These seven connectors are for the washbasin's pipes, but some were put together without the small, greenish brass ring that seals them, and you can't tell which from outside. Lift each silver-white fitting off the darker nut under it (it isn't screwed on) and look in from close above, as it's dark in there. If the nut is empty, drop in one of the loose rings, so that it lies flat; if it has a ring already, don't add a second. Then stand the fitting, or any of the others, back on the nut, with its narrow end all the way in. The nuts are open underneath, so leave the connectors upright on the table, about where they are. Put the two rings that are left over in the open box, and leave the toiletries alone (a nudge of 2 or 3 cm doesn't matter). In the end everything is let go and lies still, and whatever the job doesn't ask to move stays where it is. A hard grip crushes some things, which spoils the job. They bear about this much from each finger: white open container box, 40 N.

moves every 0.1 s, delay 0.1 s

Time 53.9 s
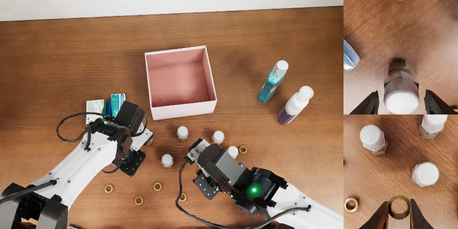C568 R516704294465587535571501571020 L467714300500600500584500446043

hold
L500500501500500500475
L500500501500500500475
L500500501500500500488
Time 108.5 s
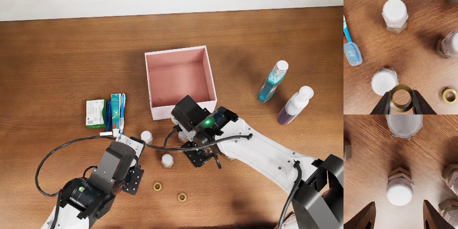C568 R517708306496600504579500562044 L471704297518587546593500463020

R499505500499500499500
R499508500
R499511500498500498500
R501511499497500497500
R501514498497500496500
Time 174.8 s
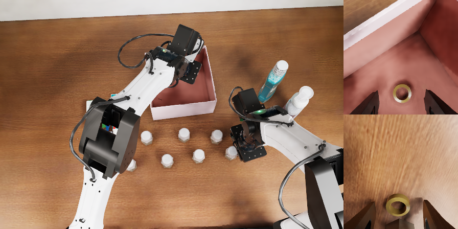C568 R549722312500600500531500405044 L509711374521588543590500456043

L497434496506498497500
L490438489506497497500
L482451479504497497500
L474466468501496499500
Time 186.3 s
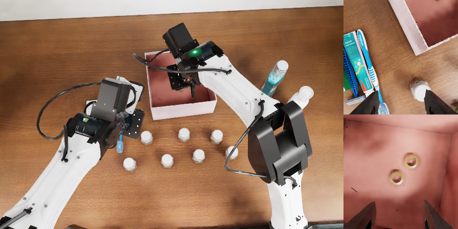C568 R509697359492594532596499526043 L471692327515587547595500469043

R529477471502505501500
R528481471502505502500
R527478473504505503500
R527479473505505503500
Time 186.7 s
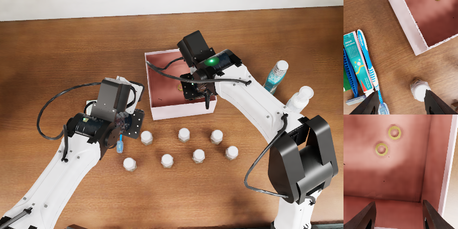C568 R518696348494595530597499523043 L471692327515587547595500469043

R526481473504504502500
R522483476504504502500
R519484480504504502500
R516485483504503502500
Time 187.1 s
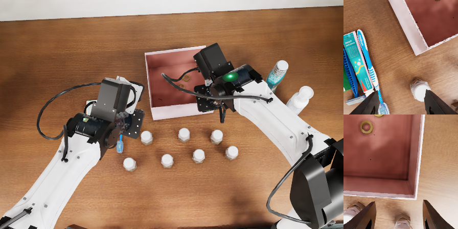C568 R526695339495595530598499520043 L471692327515587547595500469043

R514486487504503502500
R510486491505503502500
R508487493504502502500
R507487494504502502500
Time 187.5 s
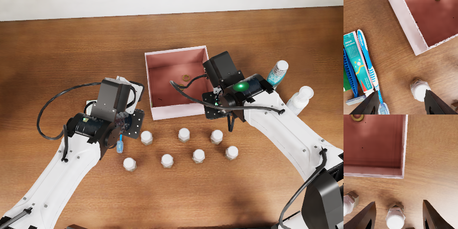C568 R530695335495595530598499519043 L471692327515587547595500469043

R508487494504502502500
R507487494504502502500
R507486494504502502500
R506487495504501502500
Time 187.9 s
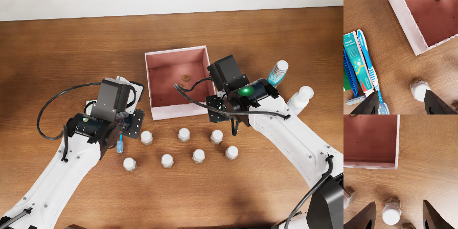C568 R532695333496595530598499518043 L471692327515587547595500469043

R504487497504501502500
R502488498504501502500
R501488499504501502500
R500488500504501502500
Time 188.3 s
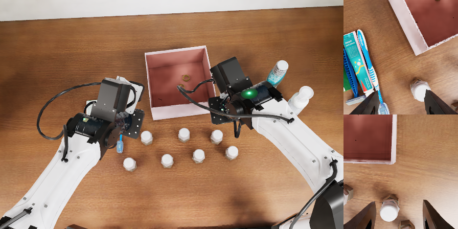C568 R533694332496595531599499517043 L471692327515587547595500469043

R500487500504501502500
R500487500504501502500
R500490500503501501500
R500495500
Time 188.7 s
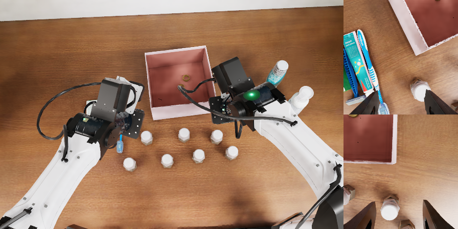C568 R533692332494594534599500517043 L471692327515587547595500469043

hold
hold
hold
hold
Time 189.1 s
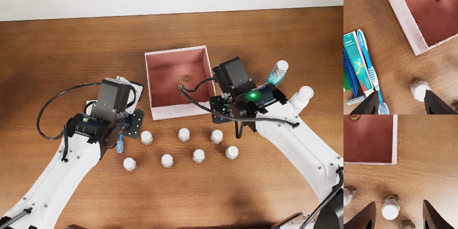C568 R533691332494594534599500516043 L471692327515587547595500469043

hold
hold
hold
hold
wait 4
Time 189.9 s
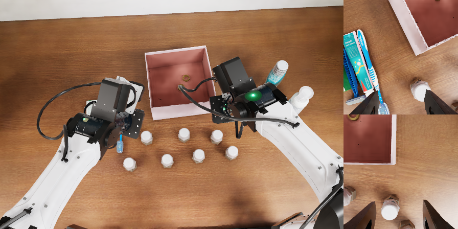C568 R533691333495594534599500516043 L471692327515587547595500469043

hold
hold
hold
hold
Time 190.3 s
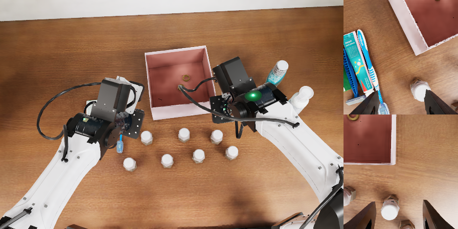C568 R534691333495594534599500516043 L471692327515587547595500469043

done
